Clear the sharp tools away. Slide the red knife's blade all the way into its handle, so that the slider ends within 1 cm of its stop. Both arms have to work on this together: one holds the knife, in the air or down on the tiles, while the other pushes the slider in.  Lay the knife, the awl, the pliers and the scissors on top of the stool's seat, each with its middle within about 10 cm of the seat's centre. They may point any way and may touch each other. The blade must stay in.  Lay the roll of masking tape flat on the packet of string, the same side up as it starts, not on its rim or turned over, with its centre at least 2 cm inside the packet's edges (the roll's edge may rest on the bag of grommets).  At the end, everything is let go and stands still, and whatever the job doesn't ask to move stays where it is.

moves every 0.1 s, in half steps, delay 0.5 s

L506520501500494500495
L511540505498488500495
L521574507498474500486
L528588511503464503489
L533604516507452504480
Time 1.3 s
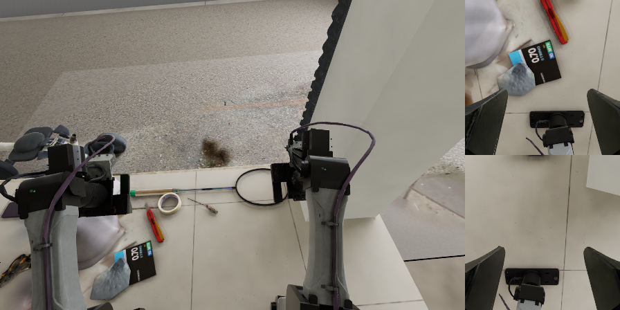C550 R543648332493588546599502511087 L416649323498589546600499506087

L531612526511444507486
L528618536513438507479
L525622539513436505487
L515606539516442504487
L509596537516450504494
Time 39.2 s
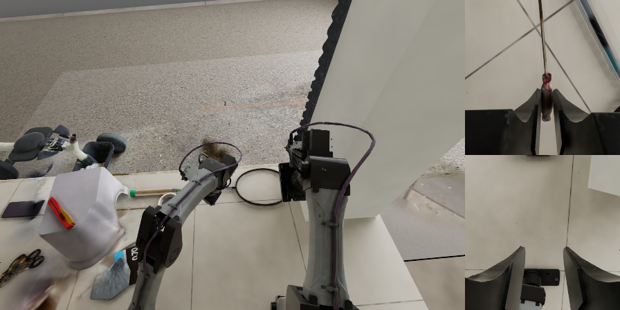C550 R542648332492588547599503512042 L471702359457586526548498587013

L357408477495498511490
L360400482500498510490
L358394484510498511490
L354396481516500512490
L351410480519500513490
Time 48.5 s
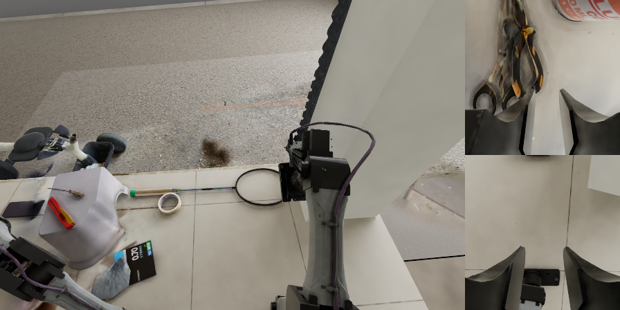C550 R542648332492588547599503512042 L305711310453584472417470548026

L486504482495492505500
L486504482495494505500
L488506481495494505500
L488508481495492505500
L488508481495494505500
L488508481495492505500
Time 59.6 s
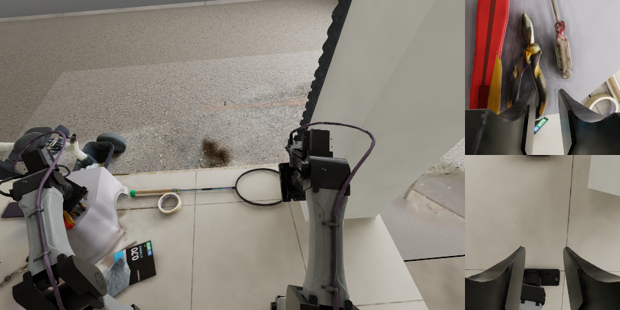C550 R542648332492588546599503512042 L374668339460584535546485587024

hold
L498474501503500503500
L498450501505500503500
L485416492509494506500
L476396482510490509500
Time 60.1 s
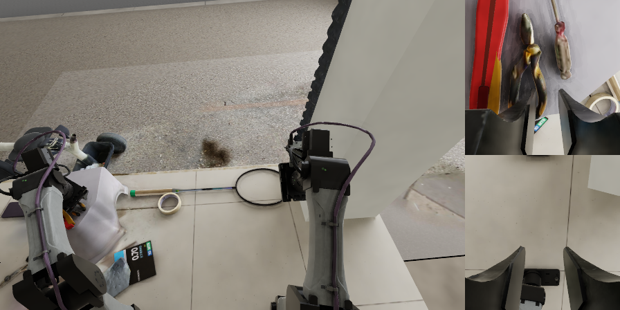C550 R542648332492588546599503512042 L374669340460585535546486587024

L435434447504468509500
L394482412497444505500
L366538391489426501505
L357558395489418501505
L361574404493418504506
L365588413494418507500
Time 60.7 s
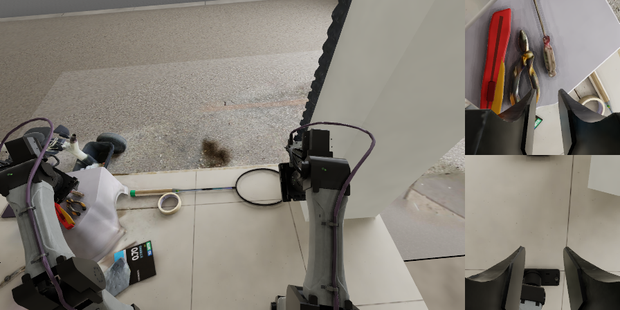C550 R542648332492588546599503512042 L370654341455579540546482587024

L367604420496416509505
L370614425497416512500
L374622428497416514500
L378622427494416515500
L393620434494418515500
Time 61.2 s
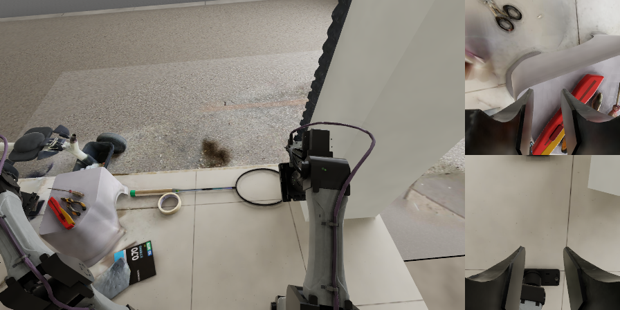C550 R542648332492588546599503512042 L345660321441580511504490599030

L407612444496422516500
L432594459497444514500
L455584466497466505500
L478572474496480499500
L483562486496488499500
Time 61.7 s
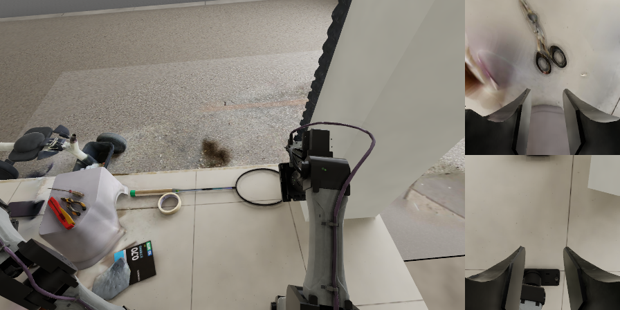C550 R542648332492588546599503512042 L320689305446579471452500588034

L486540490498492501500
L489520493499494506500
L489504493501494506500
L494502492501494506500
L496504491499494504500
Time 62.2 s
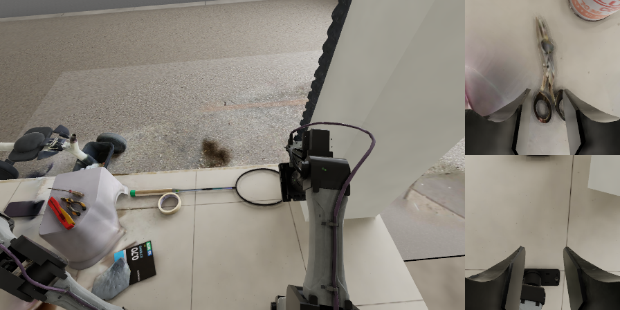C550 R542648332492588546599503512042 L313706300454578458435503576034

L499504489499494504500
L499504489499494504500
L499504489497494503500
L501504488498494501500
L501504488498494501500
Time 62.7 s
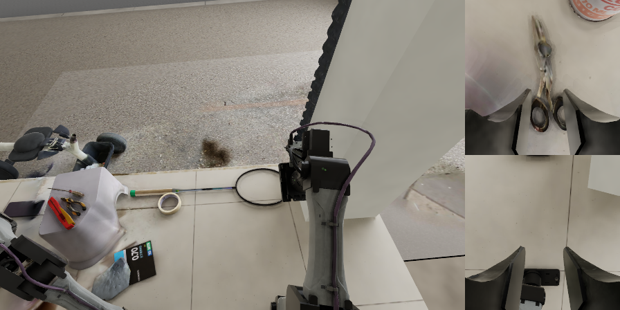C550 R542648332492588546599503512042 L311710300454578458435503576034

L501504488498494501500
L501504488498494501500
L501504488498494501500
L501504488498494501500
L502504490
L502506492
L503506495
L503506495
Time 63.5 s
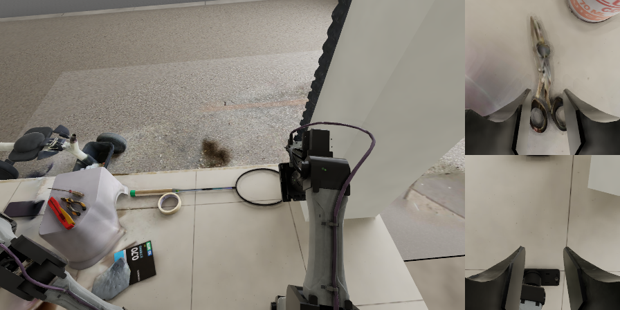C550 R542648332492588546599503512042 L311709301453578458435502576034

L505506495
L505506495
L505506495
L505506495
L505506495
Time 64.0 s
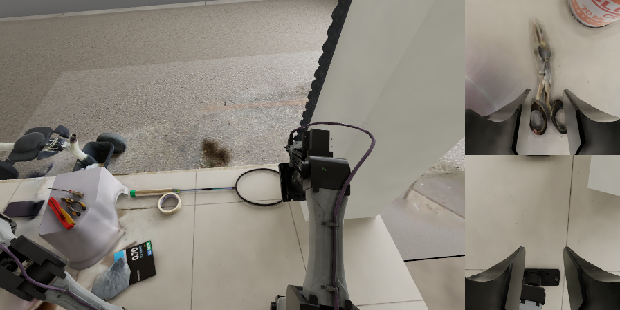C550 R542648332492588546599503512042 L310709300453577457433501574034

L505506495
L503506495
L504522491499494498500
L505538487497492497500
L505548487497492495500
L507558487496492493500
L506556493498496493500
L507550498497498495500
L508544502
L509542506497500495500
L511542507
L514544510498500493500
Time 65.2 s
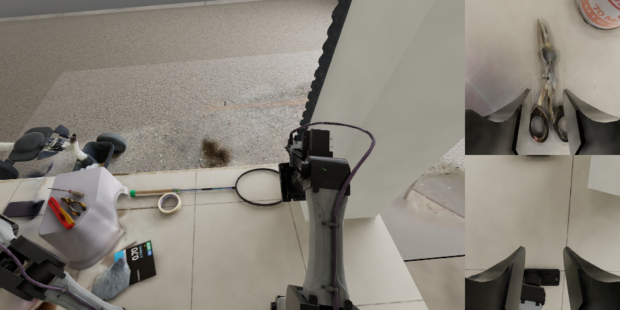C550 R542648332492588546599503512042 L311714299456577455431502572034

L515548508498500493500
L517556506496500491500
L517554504496502491500
L518554502497502489500
L518554500499502489466
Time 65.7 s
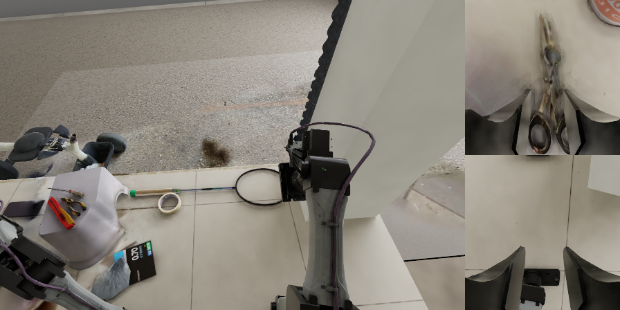C550 R542648332492588546599503512042 L311718298457577453430504571034

L520554501497502487466
L523554499498502485483
L527554500496502484485
L527554500496502484485
L527554500498502485485
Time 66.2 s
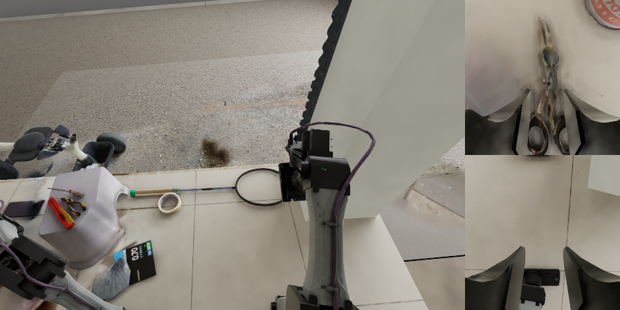C550 R542648332492588546599503512042 L310718299455576453429502570026

L519530497497502487490
L512506493499500489490
L509464496501502494490
L507424498502502499490
L506408501503504503490
L507400504505504505490
L512418501505504503490
L510426500505504503490
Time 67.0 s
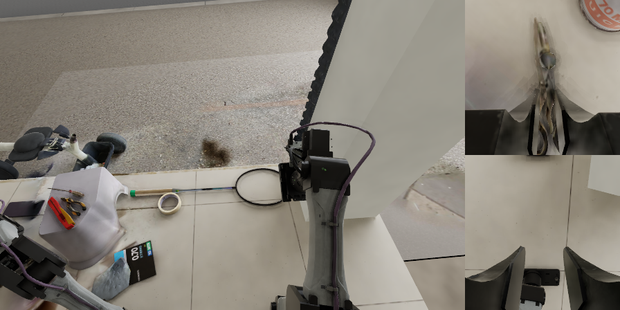C550 R542648332492588546599503512042 L309718299455576453429501570016

L507434504505504505490
L505440505505504505490
L505442505505504505490
L505442505505504505490
L503442505505504505490
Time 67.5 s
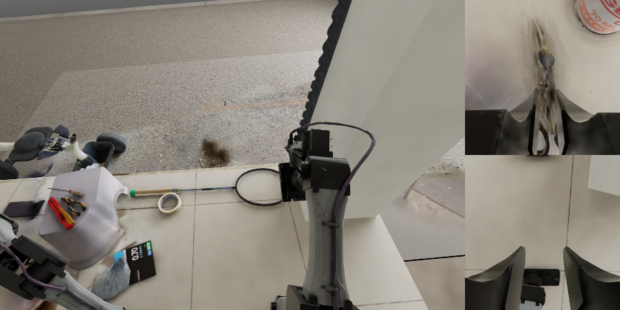C550 R542648332492588546599503512042 L310712299455576453429502570016

L503442505505504505490
L503442505507504506490
L503442505507504506490
L503442505507504506490
L503442505507504506490
L503442505505504505490
L503442505505504505490
L503446505505504505490
L503456505505504505490
L505462505503504503490
L505464505
L505466505
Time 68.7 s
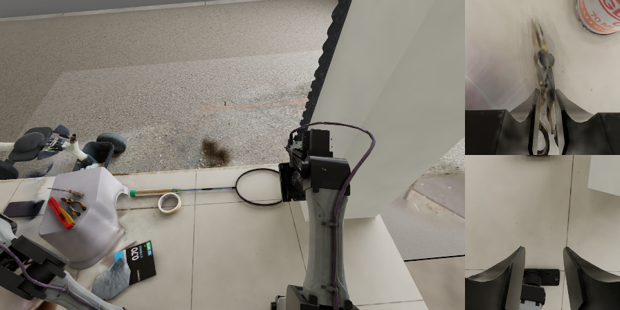C550 R542648332492588546599503512042 L310710299455576453429501570016

L505466505
L505466505
L505466505
L503466505
L503466505
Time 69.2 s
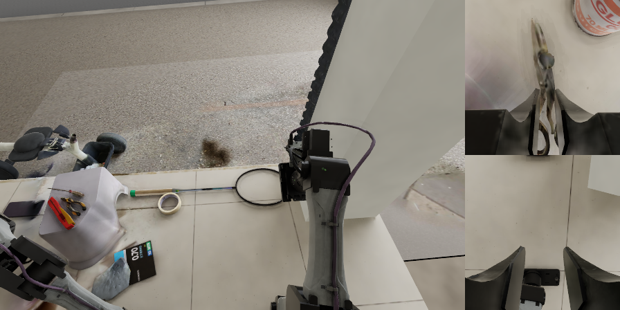C550 R542648332492588546599503512042 L310708299454576453429500570016

L503466505
L507444514504510507490
L509422523505516512490
L510378527508526516490
L509354529508532518490
L508334535506540524490
L505328540507546529490
L505322548508550535490
L505318555511554540490
L522330578509558537490
L537344600508562535490
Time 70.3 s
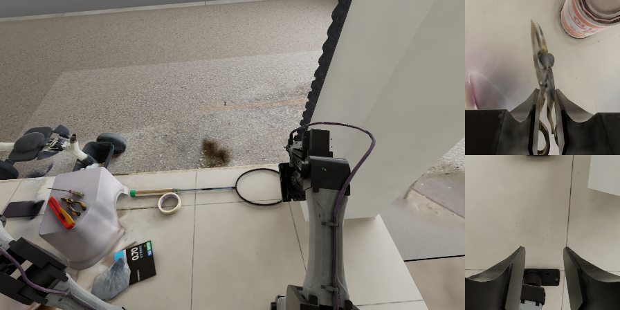C550 R542648332492588546599503512042 L311691299445573459436495577016

L563388631504564526490
L578418653505564520490
L589448664505560514490
L596468664506554508490
L597480658508550508490
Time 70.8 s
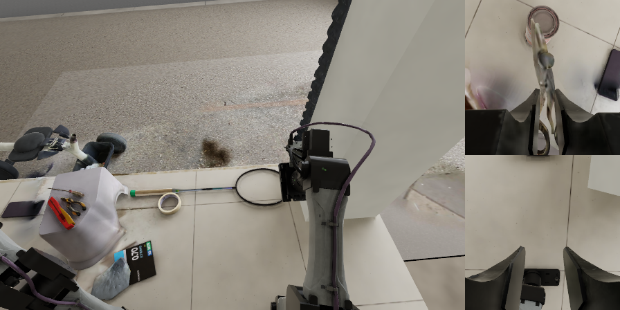C550 R542648332492588546599503512042 L314657304423560479461482590016

L600482654510546509490
L598486654512546509490
L598490654514544510490
L578506635511540507490
L562526618506534501490
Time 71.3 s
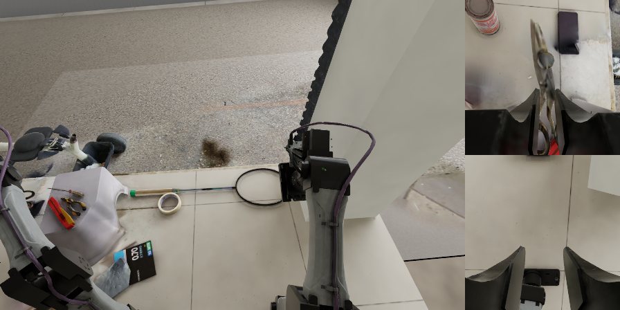C550 R542648332492588546599503512042 L332647331417556508497482598016

L534556589499524496490
L519580573494516492490
L500594549490508489490
L491602535487504486490
L490596531489504487490
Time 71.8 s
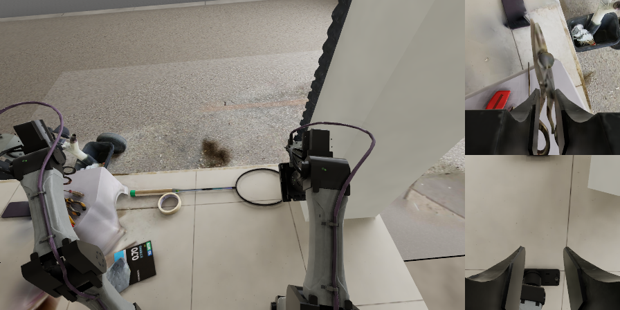C550 R542648332492588546599503512042 L352646355421553531524481595016

L495592528489504485490
L508582527491506487490
L512576526493506488490
L519574525491506487490
L520572526491506485490
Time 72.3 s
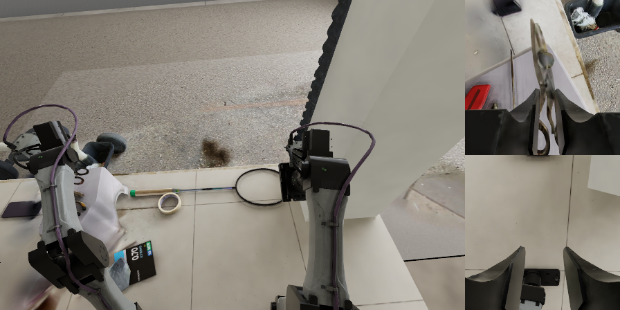C550 R542648332492588546599503512042 L355656361424558530528487595016

L520574526489506485490
L523576524488506483490
L518572521489506485490
L512570517489504485490
L514568518491504485515
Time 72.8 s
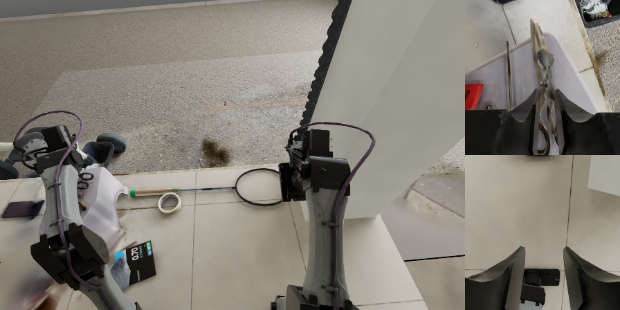C550 R542648332492588546599503512042 L355664361427563526528492596016

L514568518491504485515
L514566518491504485514
L512554519495504488500
L512548519497504489500
L512548519497504489500
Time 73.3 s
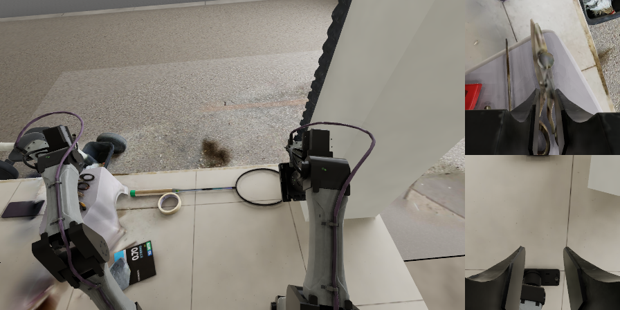C550 R542648332492588546599503512042 L355665361427564525527493596016

L512548519497504489500
L512522519497504489500
L512500519497504489500
L512500519499504489500
L512512517498504491500
L513532514496504491500
L510536517496504491500
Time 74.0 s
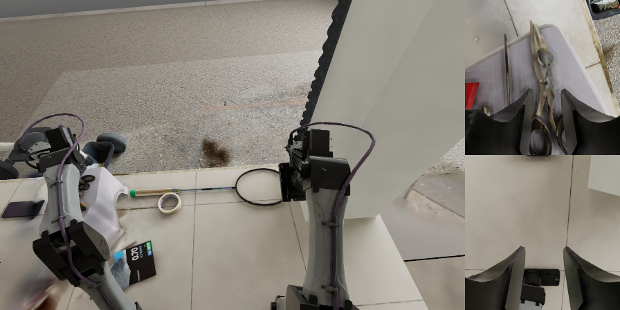C550 R542648332492588546599503512042 L355668361429566523527495596030

L509534521500504492500
L509532523500504492500
L508532525502504492500
L508532525502504492500
L506530524502504492500
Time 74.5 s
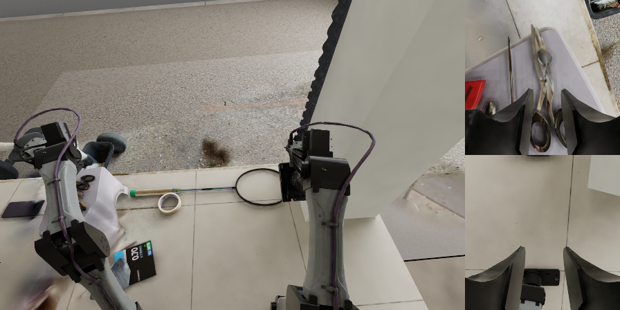C550 R542648332492588546599503512042 L356664361429567523527496596030

L506530524502504492500
L506530524502504492500
L506530524501504494500
L506530524501504494500
L505528522501502494500
L505526522
L505526522
L505524520
L505520520
